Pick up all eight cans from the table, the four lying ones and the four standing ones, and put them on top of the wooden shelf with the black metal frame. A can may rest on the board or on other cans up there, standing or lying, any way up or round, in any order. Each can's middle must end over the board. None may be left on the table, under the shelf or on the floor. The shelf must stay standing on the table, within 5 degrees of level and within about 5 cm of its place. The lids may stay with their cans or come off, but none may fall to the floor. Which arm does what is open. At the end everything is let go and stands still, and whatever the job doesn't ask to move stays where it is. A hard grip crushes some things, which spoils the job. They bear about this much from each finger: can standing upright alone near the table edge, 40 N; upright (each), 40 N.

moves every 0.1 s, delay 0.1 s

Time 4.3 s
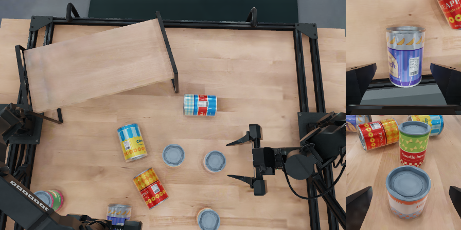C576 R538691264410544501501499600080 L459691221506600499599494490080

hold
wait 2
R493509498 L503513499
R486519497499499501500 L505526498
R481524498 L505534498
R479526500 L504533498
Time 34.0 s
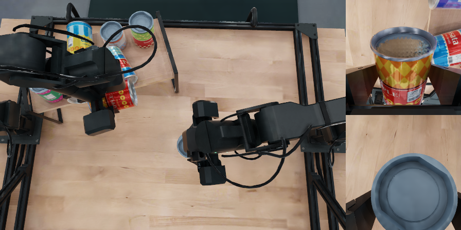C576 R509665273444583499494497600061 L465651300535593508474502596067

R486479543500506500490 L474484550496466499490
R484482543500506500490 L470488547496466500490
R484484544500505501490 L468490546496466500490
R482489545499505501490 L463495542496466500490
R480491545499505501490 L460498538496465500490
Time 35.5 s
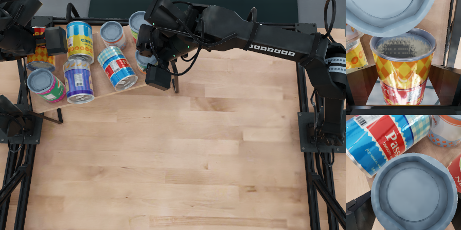C576 R483666328442581509515500599061 L414666335502597526401505490067

R500507500 L500508500
R500505500 L500505501
R500503500500500500519 L500502500500500500514
R500502500500500500519 L500501500500500500514
R500501500500500500515 L500500500500500500511
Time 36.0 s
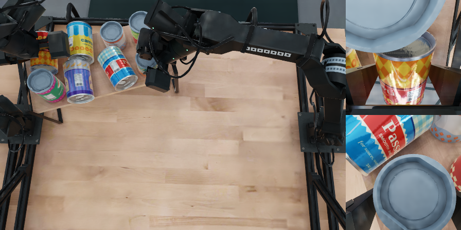C576 R482669329442581509515500599070 L414669335502597526401505490073

hold
hold
hold
R503494499 L500495499
R505488499 L500490498
R511473499 L499476496
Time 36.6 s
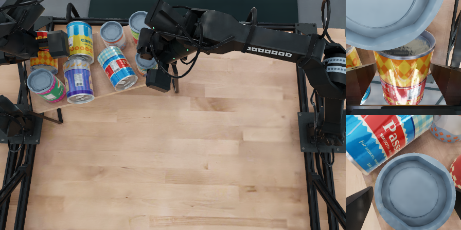C576 R483668328442581509515500599078 L414668335503597526401505490079

R515462499500501500500 L498466494
R515453498 L498457494507500495500
R512449498499501499500 L499454494513500490500
R508460499500500499500 L499464497513500491500
R505474499500499501500 L499476498509500495500
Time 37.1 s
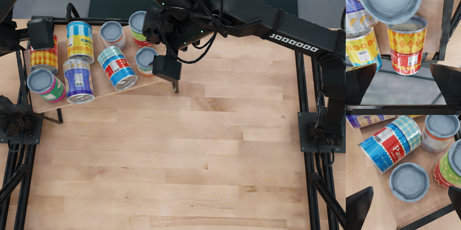C576 R489647327442581509515500599078 L413650332511593536401515491079

R502490500 L499490499504500498500
R501498500 L500496500
hold
hold
hold
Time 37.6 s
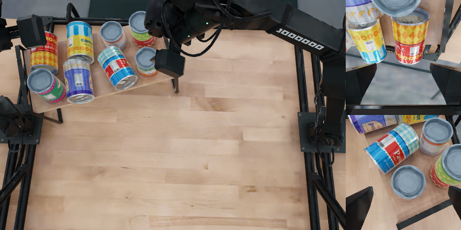C576 R490643328442581508515500599078 L413646332514590541402519492079

hold
hold
hold
hold
hold
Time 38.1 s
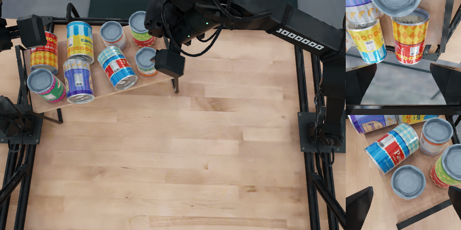C576 R490643328442581508515500599078 L413646332513590541402518492079

hold
hold
hold
hold
hold
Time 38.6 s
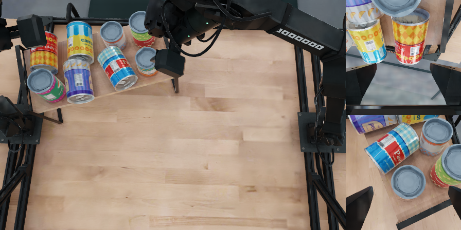C576 R490643328441581508515500599078 L413646332514590541402519492079

done
